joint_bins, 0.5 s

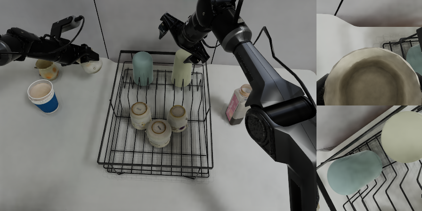R joints 24 134 -134 7 65 54, 526 -43 197, 39 33 -86, -45 -74 -49, 93. L joints 6 125 -90 -57 42 46, 535 238 125, 50 -49 -71, -19 -87 46, 64. Camera 2 -28 686, 55 4 -84, 7 -100 0

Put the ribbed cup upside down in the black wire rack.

113 125 139 203 126 118 239 127 120 129 90 155 90 130
